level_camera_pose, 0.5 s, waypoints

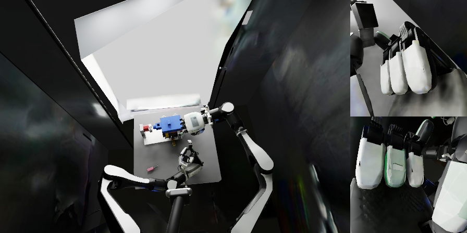R 47 1004 375, -15 78 -60, 96 27 12, 30, tips 47 96 70, 52 43 77, 23 78 2, 36 76 -13, 48 75 -28. L 53 1105 322, -19 40 90, 95 30 7, 16, tips 30 -96 63, 34 -58 69, 9 -85 -1, 27 -83 -16, 40 -82 -29. Camera 1189, -2 90 43, 100 2 0
R512751344485578440596527512030t500500500i500500500m500500500r500500500l500500500 L513776331481540590595530507016t500500500i500500500m500500500r500500500l500500500

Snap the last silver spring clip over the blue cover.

R511756339486574434594530514027i500501500 L509772331478530593594533512000t500499500
